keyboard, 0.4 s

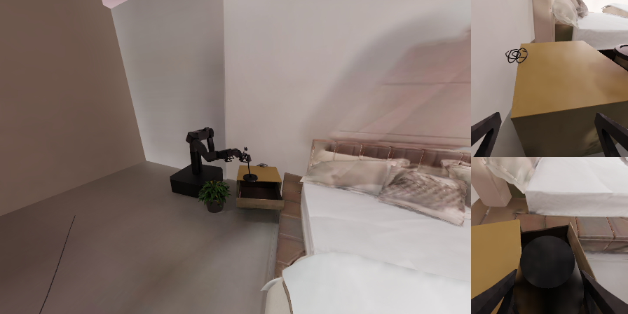R 135 522 1322, 83 48 -28, -32 0 -95, 64. L -42 675 1755, 94 21 -27, -28 0 -96, 98. Camera 1139, 0 34 94, 100 0 0

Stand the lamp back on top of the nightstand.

R> d3 r1 w94 q12 x42 L> z2
